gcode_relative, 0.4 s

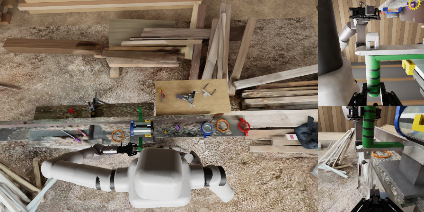R 156 43 38, 23 97 -11, 97 -22 6, 0. L 157 133 179, 0 -100 1, 100 0 0, 24. Camera 55 -8 1349, 32 0 -95, -3 -100 -1

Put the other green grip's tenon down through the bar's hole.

T2 G91 G1 X-0.1 Y0.1 Z-1.2 A0.0 B0.5 C0.0 S34.6
